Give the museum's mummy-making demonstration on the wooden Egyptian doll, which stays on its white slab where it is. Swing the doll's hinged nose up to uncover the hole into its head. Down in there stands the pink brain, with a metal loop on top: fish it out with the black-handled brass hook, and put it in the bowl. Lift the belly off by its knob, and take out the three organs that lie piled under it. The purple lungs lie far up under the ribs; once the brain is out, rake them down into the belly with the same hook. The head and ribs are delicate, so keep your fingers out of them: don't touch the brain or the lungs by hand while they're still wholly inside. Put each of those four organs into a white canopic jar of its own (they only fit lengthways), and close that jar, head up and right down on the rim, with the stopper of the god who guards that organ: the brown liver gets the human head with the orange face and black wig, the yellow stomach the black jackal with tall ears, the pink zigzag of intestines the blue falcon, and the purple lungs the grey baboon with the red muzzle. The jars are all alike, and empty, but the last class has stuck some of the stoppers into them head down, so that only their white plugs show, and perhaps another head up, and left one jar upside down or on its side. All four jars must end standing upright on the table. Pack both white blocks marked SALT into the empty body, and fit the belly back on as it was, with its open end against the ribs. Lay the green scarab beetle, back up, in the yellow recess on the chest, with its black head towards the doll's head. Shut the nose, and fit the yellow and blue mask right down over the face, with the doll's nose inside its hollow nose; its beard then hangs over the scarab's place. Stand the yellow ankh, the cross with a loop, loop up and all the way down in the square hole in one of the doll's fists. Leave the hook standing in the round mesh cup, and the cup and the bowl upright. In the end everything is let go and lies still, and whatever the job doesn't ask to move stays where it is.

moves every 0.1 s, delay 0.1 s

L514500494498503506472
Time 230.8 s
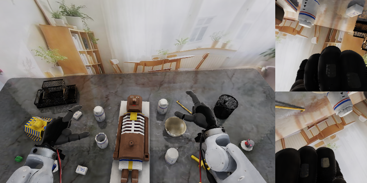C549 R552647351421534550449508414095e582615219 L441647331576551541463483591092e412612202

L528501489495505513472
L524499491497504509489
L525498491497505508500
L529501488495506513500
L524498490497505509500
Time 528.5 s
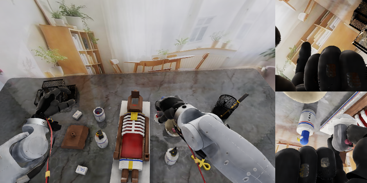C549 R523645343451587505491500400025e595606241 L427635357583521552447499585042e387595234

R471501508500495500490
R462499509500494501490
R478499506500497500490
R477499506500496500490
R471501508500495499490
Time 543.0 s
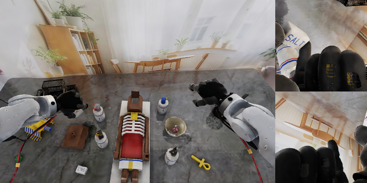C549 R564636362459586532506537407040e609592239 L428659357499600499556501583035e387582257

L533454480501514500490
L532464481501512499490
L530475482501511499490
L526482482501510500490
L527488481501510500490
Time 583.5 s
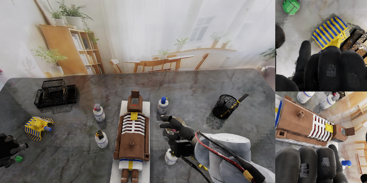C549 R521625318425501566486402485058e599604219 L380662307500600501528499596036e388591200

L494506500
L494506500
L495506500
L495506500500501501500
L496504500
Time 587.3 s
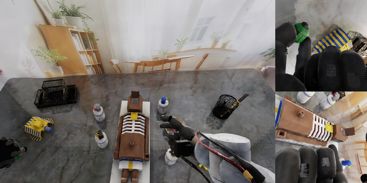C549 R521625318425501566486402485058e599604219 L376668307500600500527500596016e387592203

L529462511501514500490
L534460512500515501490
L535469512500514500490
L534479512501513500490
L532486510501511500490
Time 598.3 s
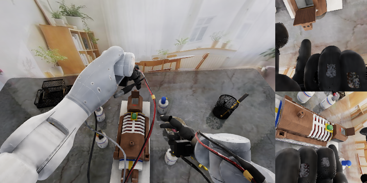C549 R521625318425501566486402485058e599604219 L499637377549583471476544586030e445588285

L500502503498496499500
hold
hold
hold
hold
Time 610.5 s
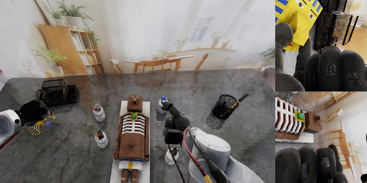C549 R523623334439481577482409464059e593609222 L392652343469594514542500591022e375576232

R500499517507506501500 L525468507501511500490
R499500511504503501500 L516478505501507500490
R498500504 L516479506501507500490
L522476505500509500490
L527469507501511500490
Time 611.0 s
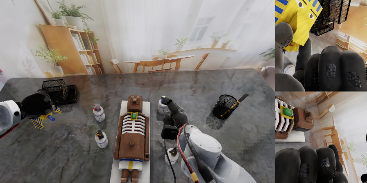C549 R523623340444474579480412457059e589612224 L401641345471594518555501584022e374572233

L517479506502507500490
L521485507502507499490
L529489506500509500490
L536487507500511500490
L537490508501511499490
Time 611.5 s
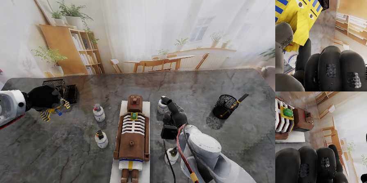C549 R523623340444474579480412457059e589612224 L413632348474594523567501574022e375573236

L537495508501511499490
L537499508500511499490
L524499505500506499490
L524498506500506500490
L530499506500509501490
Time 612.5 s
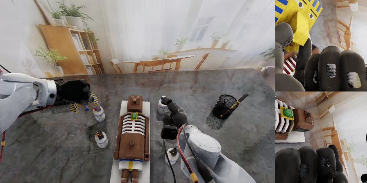C549 R523623340444474579480412457059e589612224 L443630354482594530587501550022e384583251

L523499506500507500490
L524499505500507500490
L529500507500509500490
L538499507500510499490
L523499506500506500490
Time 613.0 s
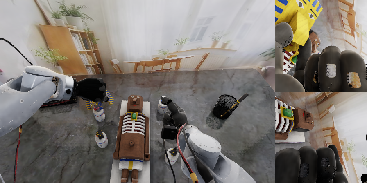C549 R523623340444474579480412457059e589612224 L460630357489594533594500533022e392585262

L524499505500507500490
L529499507500509500490
L538499507500510500490
L523499506500506500490
L524499505500507500490
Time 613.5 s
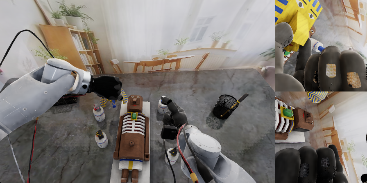C549 R523623340444474579480412457059e589612224 L475630359493594534598500519022e401584272

L529501507501509500490
L538500508501511500490
L522500506500506500490e517490516
L518505506500505500490
L518512506500506501490
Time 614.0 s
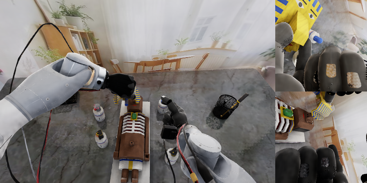C549 R523623340444474579480412457059e589612224 L488630362499594535600500505022e411582280

L521512504500507500490
L516509504500505500490
L508510503
L504510502500502500490
L501510501
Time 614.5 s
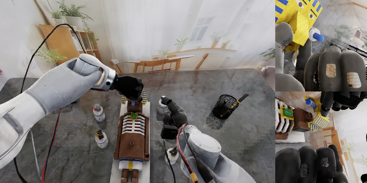C549 R523623340444474579480412457059e589612224 L496636364502594535600500496022e420580285

L501509501
L502508500
L502508499
L502509499500501500490
L501507500
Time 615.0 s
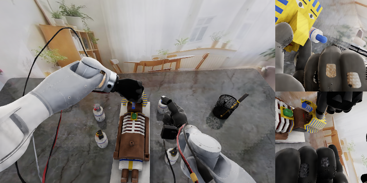C549 R523623340444474579480412457059e589612224 L496640364502594535600500495022e422581286

L500504500
hold
hold
hold
L501504499
L501507498500499500490
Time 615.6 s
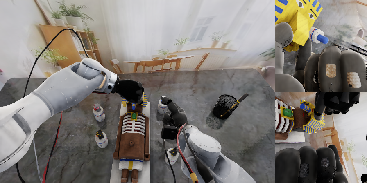C549 R523623340444474579480412457059e589612224 L497641364502594535600500495022e423581286

L500506498
L501505499
L500505500500498500490
L500505499
L501505499
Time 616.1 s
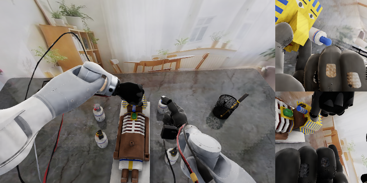C549 R523623340444474579480412457059e589612224 L497644364501594535600501496022e424583285

L500505500
L500505500
L500506500
L500507500
L500506500
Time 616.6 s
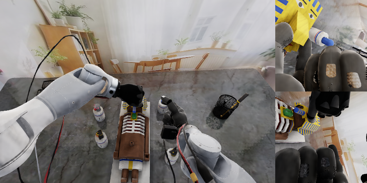C549 R523623340444474579480412457059e589612224 L497647364501594535600500497022e425584285

L500506500
L500506500
L500506499
L500503499
L500502499
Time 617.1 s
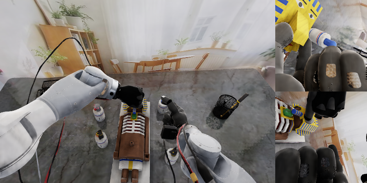C549 R523623340444474579480412457059e589612224 L497649364501594535600500497022e426584285

L499502499
L499502499
L500502499
L500502499
L499502499
L499502499
L500502499
L500502499
L499502499
L499502499
L500502499
L500502499
L499502499
L499502499
L500502499
L500502499
L499502499
L499502499
L500502499
L500502499
L499502499
L499502499
L500502499
L500502499500500500520
L499502499500500500520
L499502499500500500513
hold
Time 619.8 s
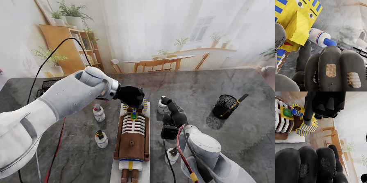C549 R523623340444474579480412457059e589612224 L497649364501594535600500497034e426584285

L499502499
L499502499
L499502499
L499502499
L499502499
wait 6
R510489499500500500484 L499495498
R519477498500500500484 L500488497
R526470497501501499495 L501482498
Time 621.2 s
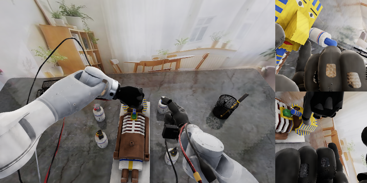C549 R523622340444474579481412457051e590611224 L497649363501594535600500497035e425584285

R517481498 L503485500
R520488493 L498485501501499498500
R527491486 L494484500501497497500
R529490485 L493484500501496498500
R527498482500499497500 L489487499500493496500
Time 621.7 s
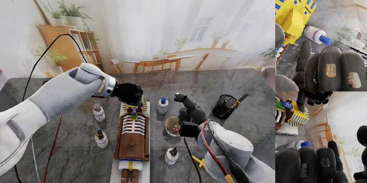C549 R536612336445473579480412457044e599604218 L495642362501594535600499500036e419584282

R528504478500498495500 L483487500500490494500
R526507478500498494500 L479491500500490495500
R526508478500497489500 L478490500501489494500
R528509476500495485500 L474488500501487493500
R520507483500496489500 L480491500500490495500
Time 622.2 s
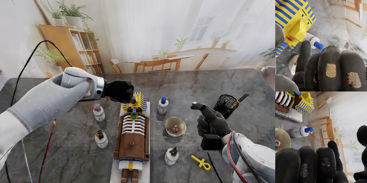C549 R547612328440477577474415454044e609591208 L487638362503594535598491515036e409587276

R519508482500496488500e509472483 L480491500500490494500
R524507478500494485500e507468478 L476489500500487493500
R519507483499496489500 L478492501501490495500
R520507483500497488500 L480491500501490494500
R523506479501495485500 L475489500500486493500
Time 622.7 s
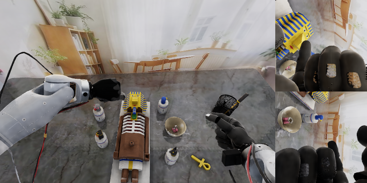C549 R559615318430492571458424450044e615575198 L474634362505593536591481536036e399590265

R519507482499497489500 L479492500500490495500
R521507482499497489500 L481491500501490495500
R524506479501494486500 L475489501501487493500
R520506483500497489500 L479491500500490495500
R521510483499497488500e484497476 L478491500500489495500
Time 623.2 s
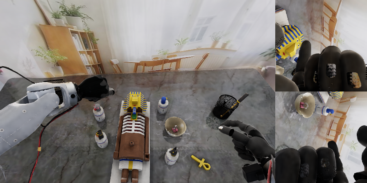C549 R568617310424506564448436444044e613565189 L463631362507593537580473553036e393592256

R523510480501495484500e480498472 L473488500501486493500
R523519483501496483500 L466488500500483492500
R513528486501495483500 L467488500500483492500
R503535491500494483500e499510502 L468488500501484492500
R497539493499494484500e499518505 L469489499500485493500
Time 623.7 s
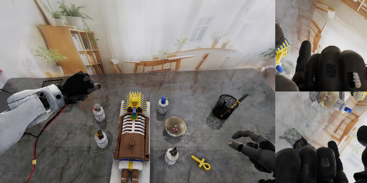C549 R578627302424530557436456437044e609563182 L447626362508592538558464573036e388592246

R497524498500497491500 L480492499500490495500
R496524498501496491500 L480491500501490495500e498503487
R497531498502495486500 L474490501500487493500e498503485
R497527497500496490500 L480491501500490495500
R496526497500496490500e502512510 L480491500501489495500
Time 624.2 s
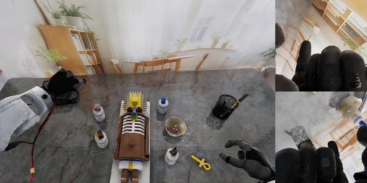C549 R577641300428546552433472432044e610569186 L435623361509591540537460584036e385592238

R496531498501495485500e502516512 L475489500501486493500
R496525498500496490500 L480492500500490495500
R496523498500496491500 L492495501500497498500
R498524499501496488500 L499496501
R497525498501496489500 L499496501
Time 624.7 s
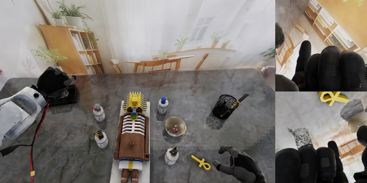C549 R575654299435560547434486426044e611575191 L427621361510591541522458588036e384591235

R498514500501497494500 L499497501
R499511500500498495500 L500497501
R499511500501498494500 L500497501
R499512499501498495500 L500497501
R500510499500499496500 L500497501
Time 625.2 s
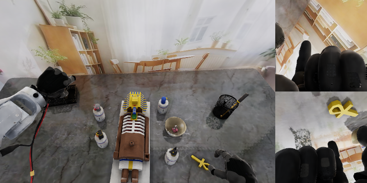C549 R574662298441567545436495423044e611579194 L427620361510591541522458588036e384591235

R500508500500499496500 L500497501
R499507500500499497500 L500497501
R499508499500499497500 L500498501
R500508499501499496500
R500506500
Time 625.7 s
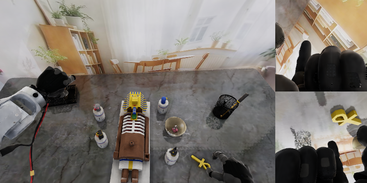C549 R574666297444570544438500422044e610582195 L427620361510591541522458588036e384591235

R500503500
hold
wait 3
R498507503
R497512504
R497513504
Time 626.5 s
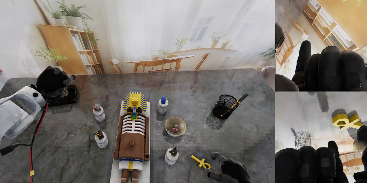C549 R574669298445571544438501422044e608584195 L427620361510590541522457588036e384591235

R497511504499500500489
R497509503499499500489
R497507503
R498506502
R498506502
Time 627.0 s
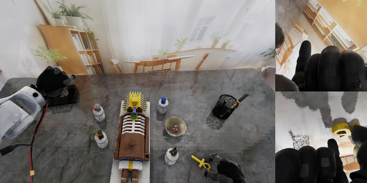C549 R573673299445571544439501421034e606588197 L427620361510590541522457588036e384591235

R498507502
R498506501
R498503500
hold
hold
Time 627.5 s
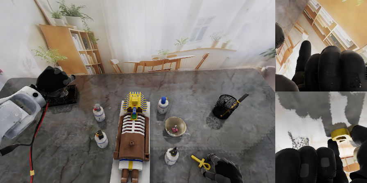C549 R572676300445571544439501421034e605591197 L427620361510590541522457588036e384591235

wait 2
R500500500500500500467
R500500500500500500467
R501501500500501500480
R501501500500501500480
R501501500500500500480
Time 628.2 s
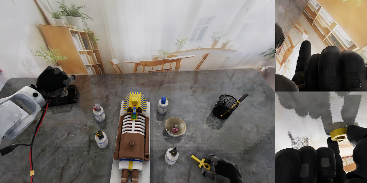C549 R572675300445571544439501421023e605591197 L427620361510590541522457588036e384591235

hold
hold
hold
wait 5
R501494500 L511501494492498498523
R500487500 L523502487485497496523
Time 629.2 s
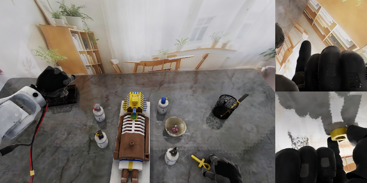C549 R572675300445571544439501421023e605591197 L427620361510592539521460589041e384591235

R499481501 L533498484483498495512
R499480501 L532498484483497495500
R495474506 L531498486484497495500
R491468510 L530498486484498495500
R491474509 L521498491489499497500
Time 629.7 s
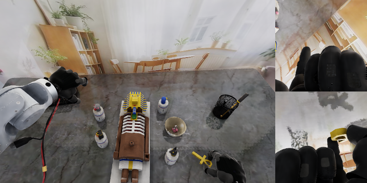C549 R571667301445571544438501421023e608586197 L439622354516598513512485598058e387594240

R491475509 L518498493492499498500
R489472510 L519501490489498497500
R487467513502499499490 L521500489488498496500
R487469512503495496490 L524499488486497496500
R488470512504492493490 L528500486483497496500
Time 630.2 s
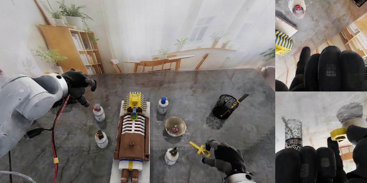C549 R565652306446572544439502421023e612582200 L450622348523597490507509599058e393597248

R491474511505489490490 L530501486483497495500
R493480509506488488490 L529501487483496495500
R493483508506487486490 L529502486482496495500
R492485506506487487490 L530501486482496495500
R489489506506487487490 L529502485482496495500
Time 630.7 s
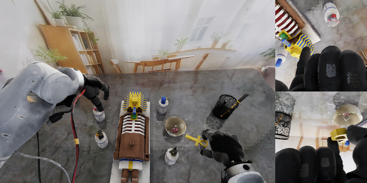C549 R561641311452578541458521412023e618575208 L464623340533586462502540592058e403599259

R486493505505487487490 L529502485481497495500
R484496505505487487490 L528502485481497495500
R483497505506487487490 L528502486482496495500
R483500505505487487490 L528503485482496495500
R483500505505488487490 L528503485481496495500e510491516
